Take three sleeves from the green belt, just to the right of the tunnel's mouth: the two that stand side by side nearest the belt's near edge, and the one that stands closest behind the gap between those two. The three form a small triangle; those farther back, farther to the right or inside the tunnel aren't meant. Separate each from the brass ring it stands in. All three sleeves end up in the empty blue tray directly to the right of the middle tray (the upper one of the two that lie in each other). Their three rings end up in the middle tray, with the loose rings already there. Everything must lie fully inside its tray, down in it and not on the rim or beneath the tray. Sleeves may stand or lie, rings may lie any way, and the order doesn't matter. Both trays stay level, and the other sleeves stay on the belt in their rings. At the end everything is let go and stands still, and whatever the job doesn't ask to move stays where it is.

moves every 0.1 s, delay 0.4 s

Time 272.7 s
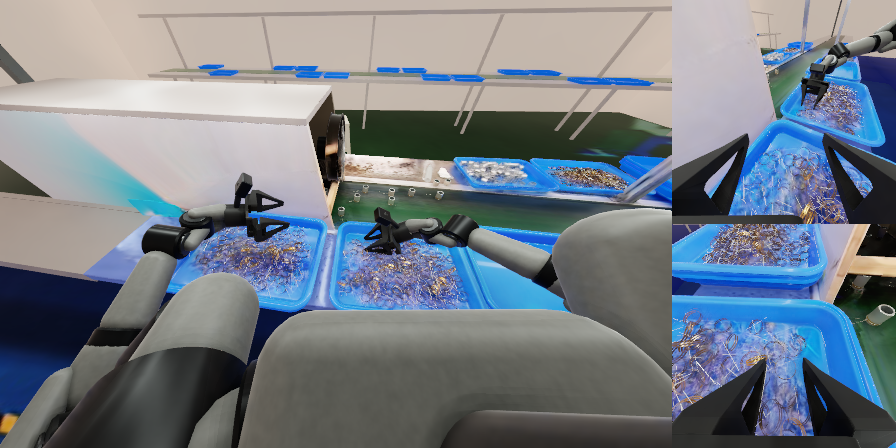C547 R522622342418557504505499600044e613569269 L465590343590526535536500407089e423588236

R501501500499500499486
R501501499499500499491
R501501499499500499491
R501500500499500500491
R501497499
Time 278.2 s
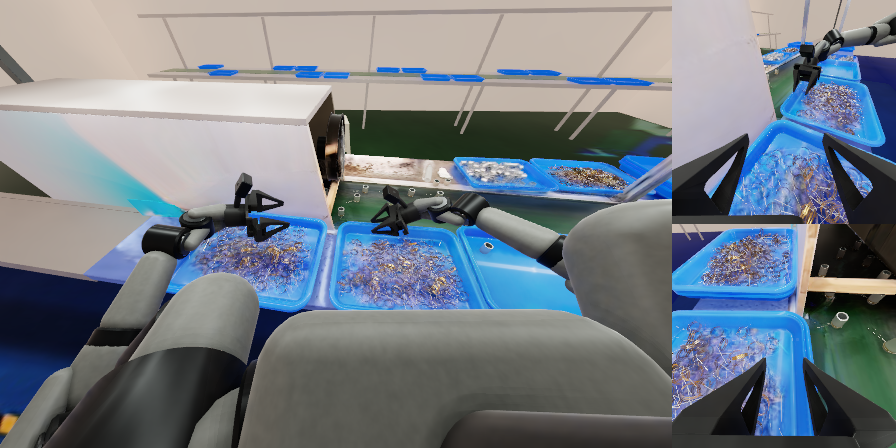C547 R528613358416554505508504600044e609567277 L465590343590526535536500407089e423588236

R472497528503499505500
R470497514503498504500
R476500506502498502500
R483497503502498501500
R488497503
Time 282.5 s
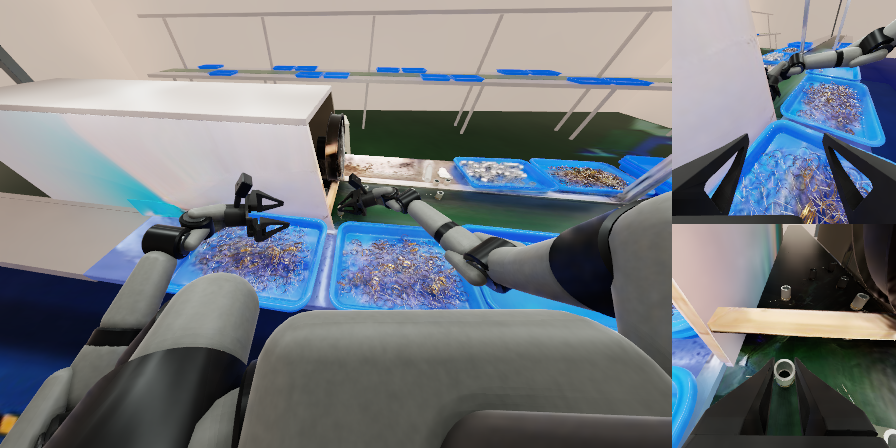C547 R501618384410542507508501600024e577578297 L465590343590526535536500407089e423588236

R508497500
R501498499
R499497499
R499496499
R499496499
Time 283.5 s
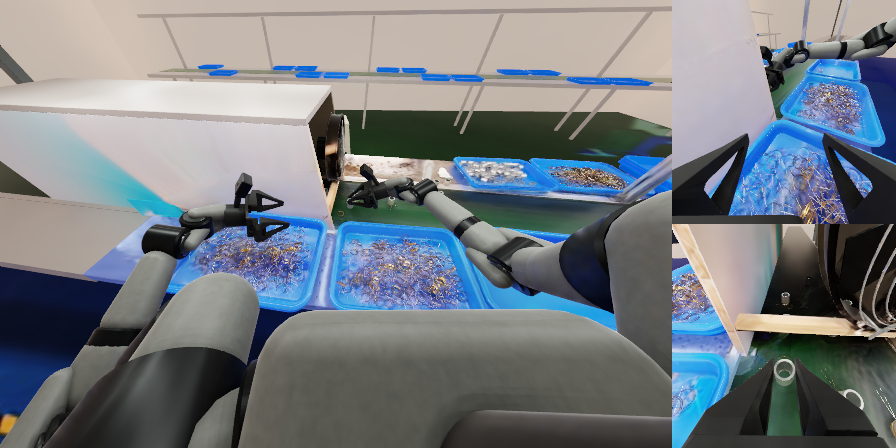C547 R510611384410543507508500600024e585575295 L465590343590526535536500407089e423588236

R511495497500502500490
R521491493500503500490
R537488491500506499490
R547489489499508499490
R556492484500510498490
R561495480500511498490
R563502476499511498490
R563506476499511498490
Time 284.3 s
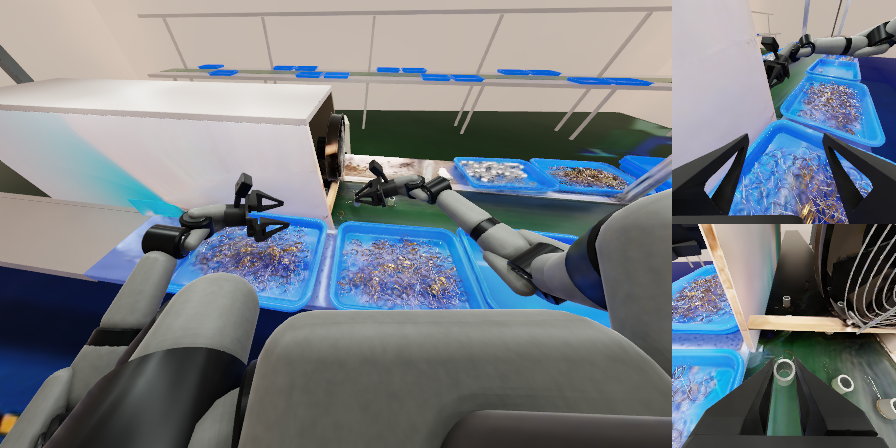C547 R520604380410542511513501599024e596574288 L465590343590526535536500407089e423588236

R561506474499510499490
R560505474499510499490
R561506474499510498490e525469462
R560506474499510498490e522458468
R552509474499509499490
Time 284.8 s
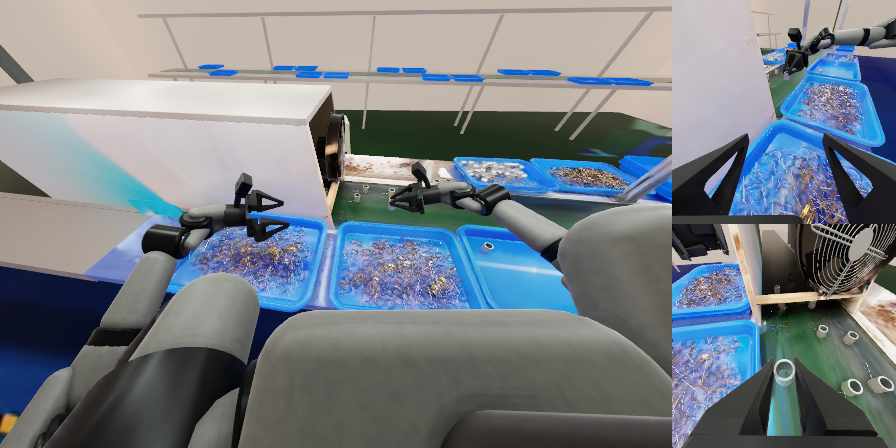C547 R547602371413542526529501596024e613567272 L465590343590526535536500407089e423588236

R535511480498506498490
R539510480498506497490
R553502479499509498490
R566499479500511496490
R562490482503509497490
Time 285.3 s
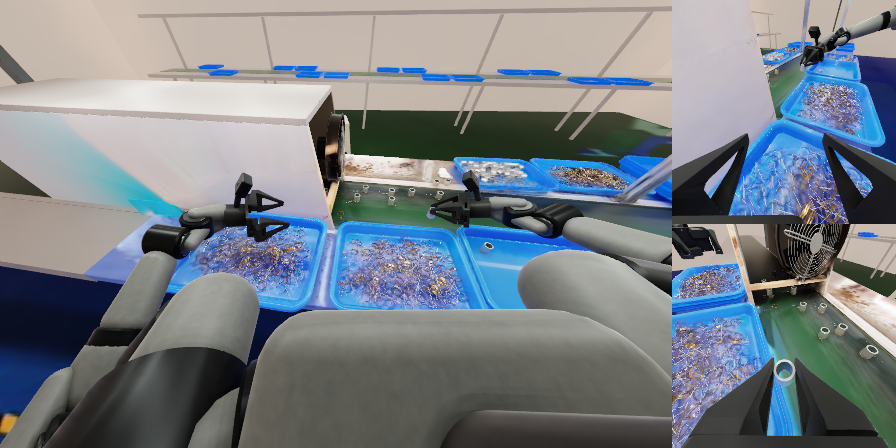C547 R576602359418541540545501589024e624544259 L465590344590526535536500407089e423588236

R559491480502509498490
R559496478501510498490
R558499478501509499490
R547511483501506499490
R536524487501505499490
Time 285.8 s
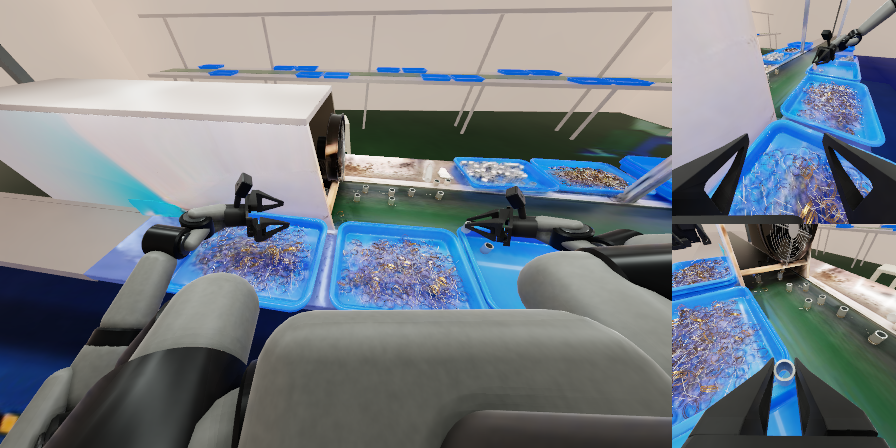C547 R604604347426542552558502581024e622525261 L465590343590526535536500407089e423588236

R517530491
R508532493
R504519498
R503511499
R502504499500499499522
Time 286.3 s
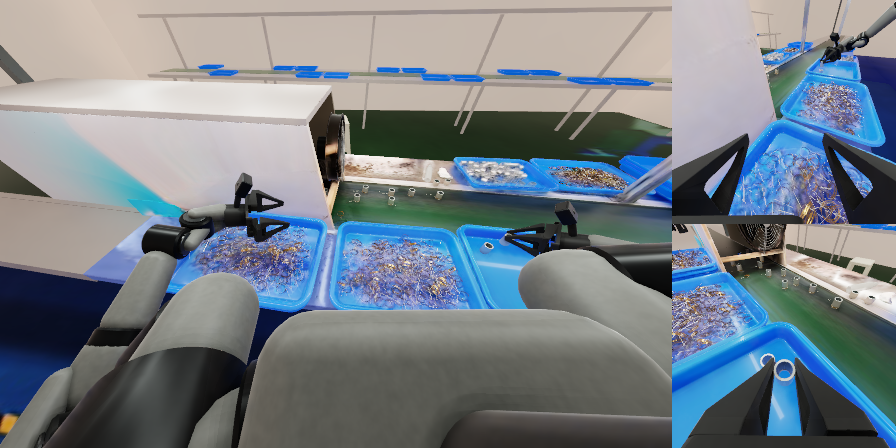C547 R626611339433543561568501574024e622529260 L465590343590526535536500407089e423588236

R502500500501500499522
R502500500500500499516
hold
hold
hold
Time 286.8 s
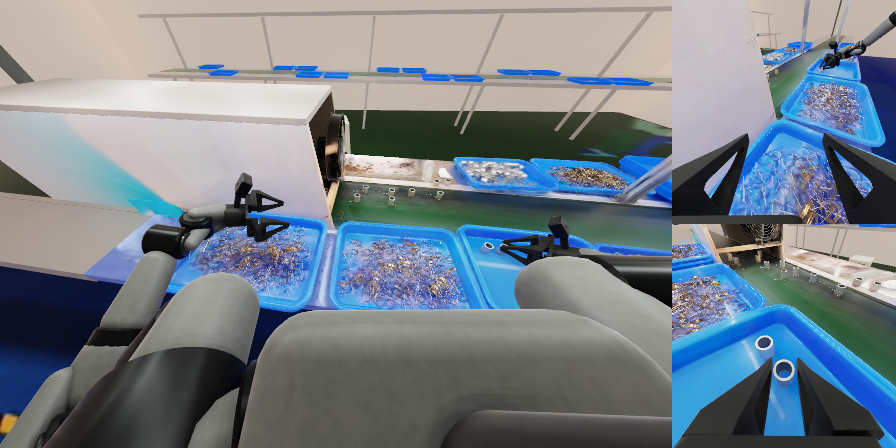C547 R626617339433543560567501574035e624537259 L465590343590526535536500407089e423588236

hold
hold
hold
hold
hold
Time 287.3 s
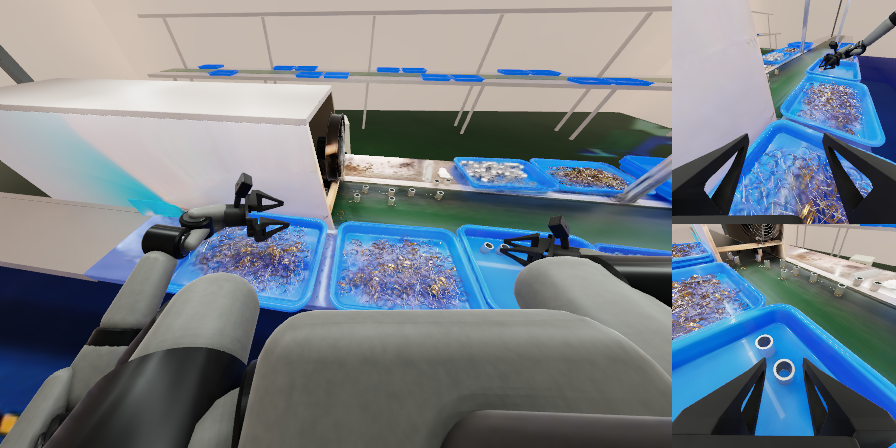C547 R627617339433543560567501574044e624536259 L465590343590526535536500407089e423588236

R500489500
R499478500
R487470506501497500500
R475465514502495500500
R456479520501492500500
R446492524500490500500
R438499525500489501500
R439505522499490501500
R439505522499490501500
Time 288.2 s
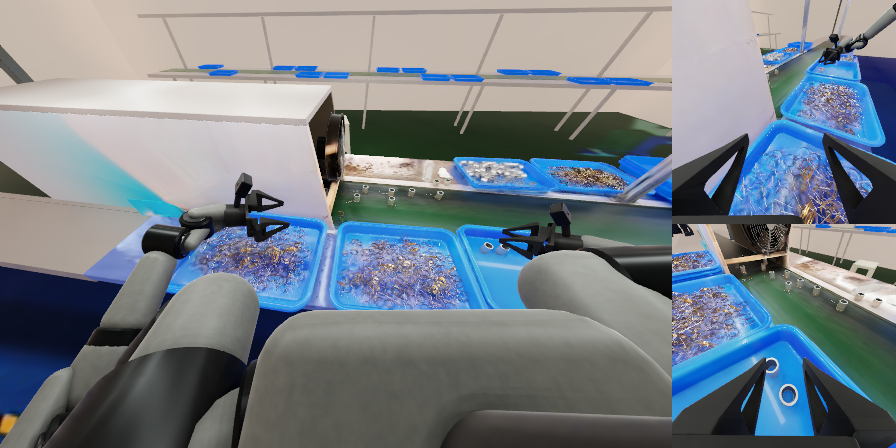C547 R620607342430543558564500577044e622529260 L465590343590526535536500407089e423588236

R439503523499490502500
R438504522499490502500
R437506520499490503500
R433503524499490504500
R426491531502488504500e473545536
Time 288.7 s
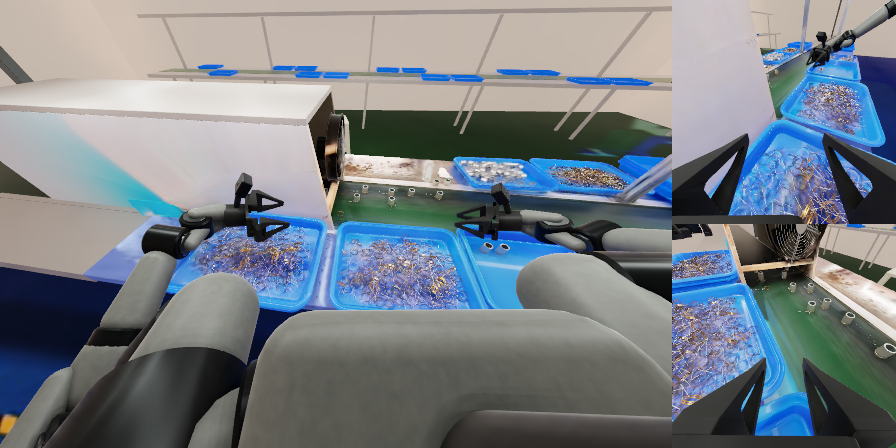C547 R590605356422544544548499588044e623537261 L465590343590526535536500407089e423588236

R431480536505487503500
R438484534503488501500
R437492529501489501500
R432493526501488502500
R437495525501489502500
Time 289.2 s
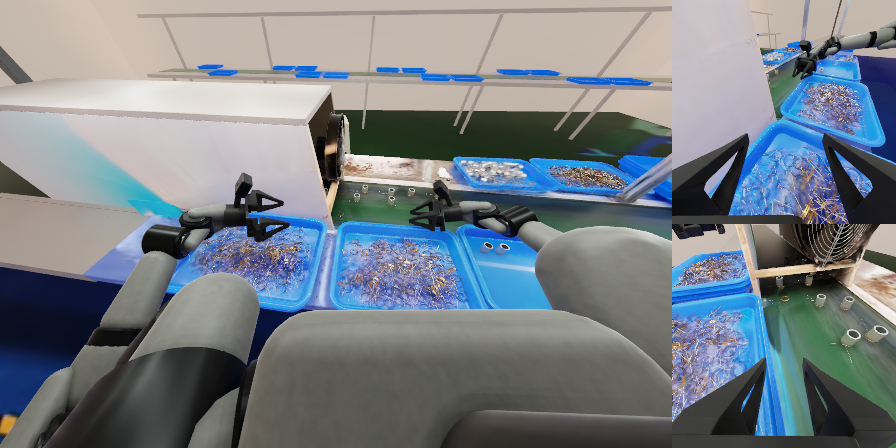C547 R556610368414544526530501595044e614569267 L465590343590526535536500407089e423588236

R439495523500489502500
R449500516501491501500
R456506510501494501500
R469510503501496501500
R478512500
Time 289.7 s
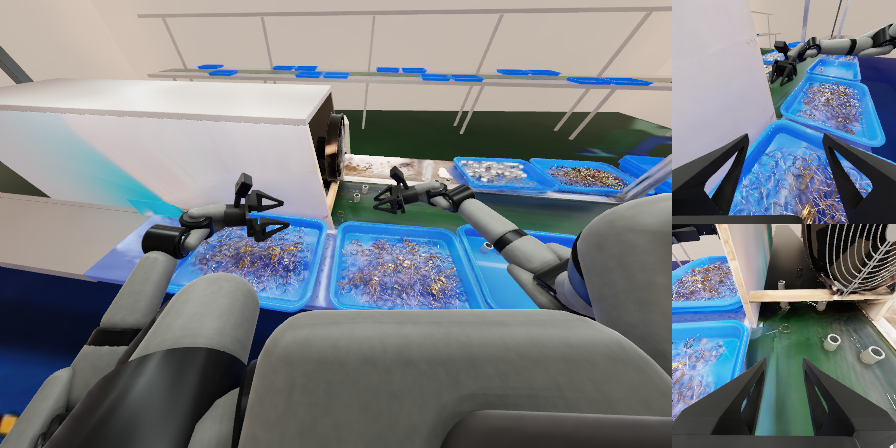C547 R527610381411544512514502599044e596576286 L465590343590526535536500407089e423588236

R485509498
R489508498
R492504498
R494503498
R496501498
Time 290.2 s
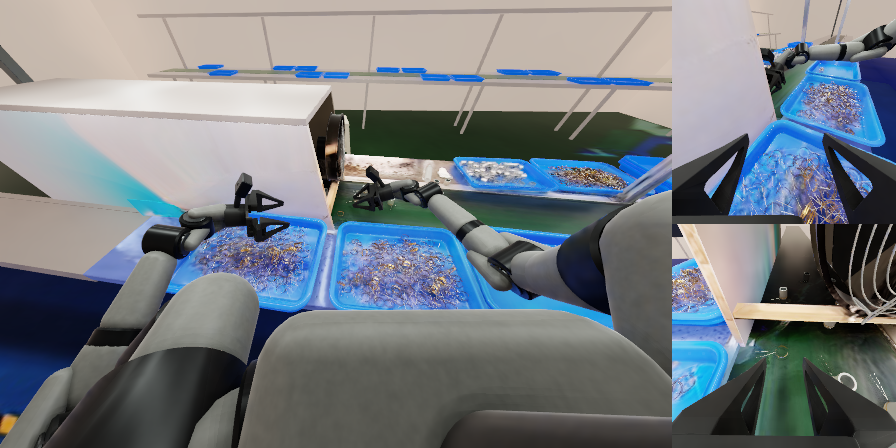C547 R514615385410543508509501600044e585577295 L465590343590526535536500407089e423588236

R497501498
R497500498
R497500498
R498500498
hold
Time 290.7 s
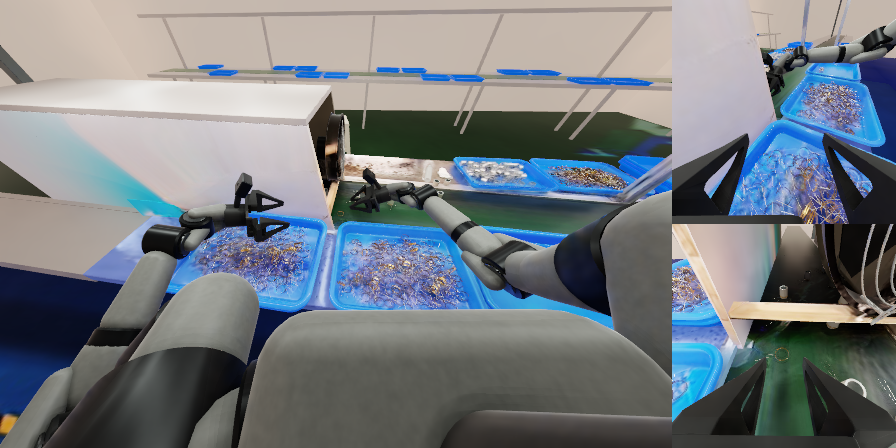C547 R512616385410543508509501600044e583578295 L465590343590526535536500407089e423588236

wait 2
R494504500
R488509500
R482513500
R480513500
R482512500
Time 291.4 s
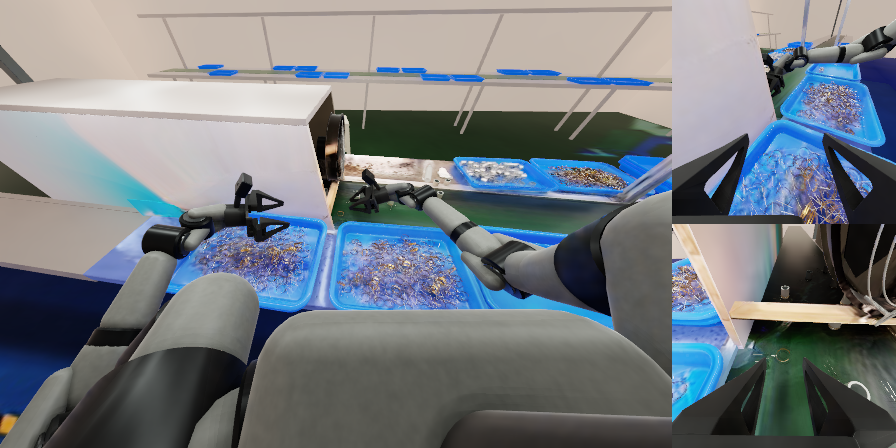C547 R511616385410543507508500600044e582578295 L465590343590526535536500407089e423588236

R484510500
R488509501
R491509501
R494507501
R496505501
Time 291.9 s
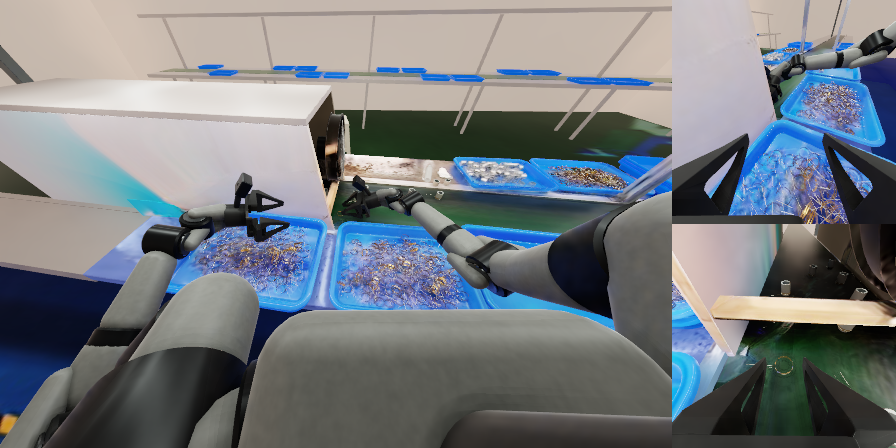C547 R503623385410543507508500600044e576580297 L465590343590526535536500407089e423588236

R499502501
R500500502
R501499503500501500474
R501498502499501500474
R501499501499501500485
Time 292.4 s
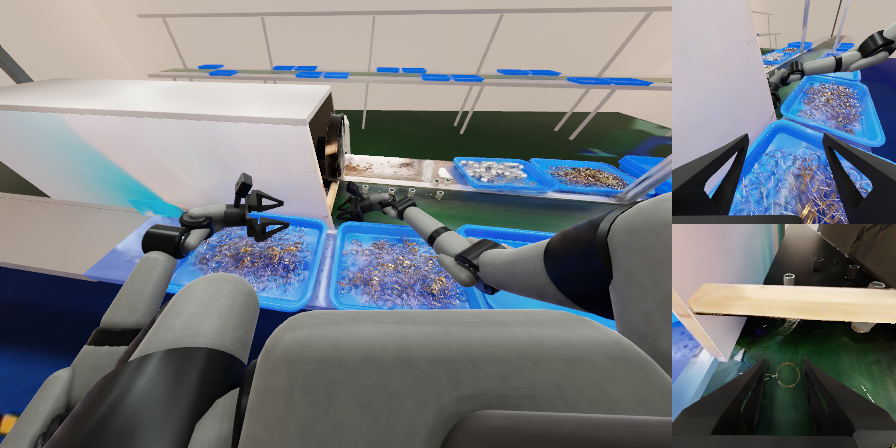C547 R500628384410543506507500600044e572580298 L465590343590526535536500407089e423588236

R502498501500501500491
R502499502499501500491
R501499501499500500491
R501491500
R502484499
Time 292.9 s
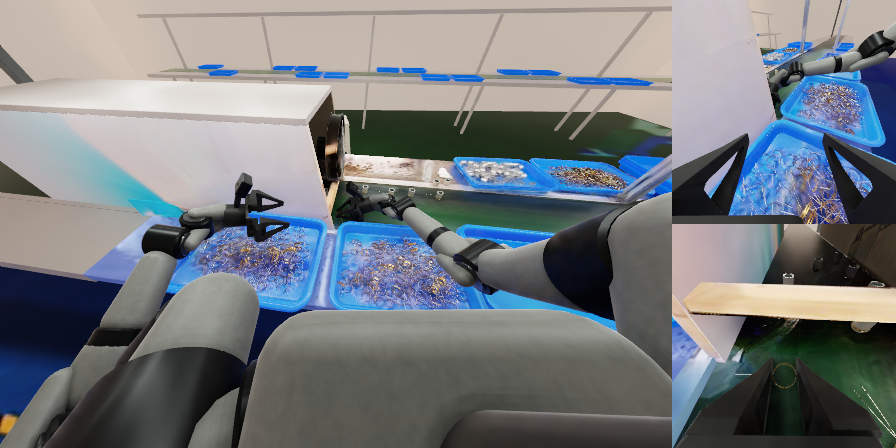C547 R499628384410543507508500600028e572581298 L465590343590526535536500407089e423588236

R510473499
R518469498
R524471500
R525478498
R515488498
